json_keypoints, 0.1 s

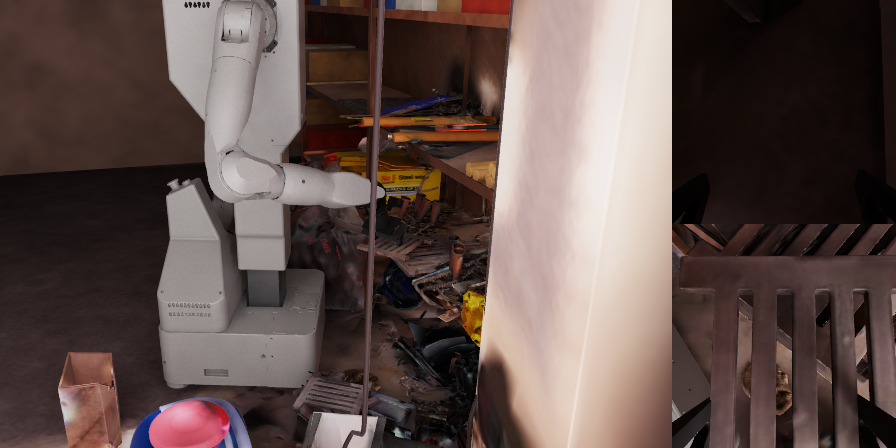R 405 -133 516, 28 43 -86, 83 -56 -2, 81. L -140 361 162, 48 1 -87, 1 -100 -1, 89. Base. Head -18 71. Camera 328 -1913 1222, -4 94 -34, 100 5 0
{"right": {"points": [371.9, -185.2, 619.1, 363.5, -104.9, 517.0, 447.0, -161.5, 515.4]}, "left": {"points": [-197.9, 359.9, 266.6, -139.4, 306.1, 161.3, -140.0, 415.4, 161.9]}, "base": [0.0, 0.0, 0.000], "head": [-0.311, 1.243]}

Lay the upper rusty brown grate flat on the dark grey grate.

{"right": {"points": [352.8, -207.1, 619.1, 363.6, -140.2, 515.7, 411.5, -175.4, 515.0]}, "left": {"points": [-200.5, 359.5, 266.6, -142.7, 305.4, 161.1, -143.0, 414.7, 161.5]}, "head": [-0.311, 1.240]}
